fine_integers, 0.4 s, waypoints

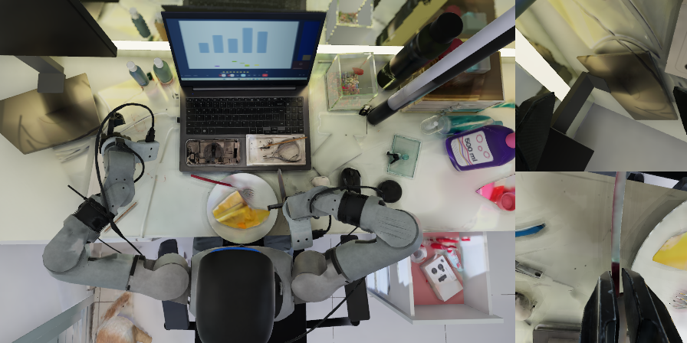R 131 -121 62, -9 3 -100, -17 98 5, 6. L 327 305 118, 57 39 -72, -82 30 -49, 82. Camera 147 -5 863, 11 -5 -99, -1 -100 5
13107,-12112,6227,2662,-30426,-598,563,32658,30493,11811,-15147,18322,-839,8165

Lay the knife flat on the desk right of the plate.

12429,-13408,2732,157,-29957,129,0,32675,30417,11751,-15093,18337,-841,8219
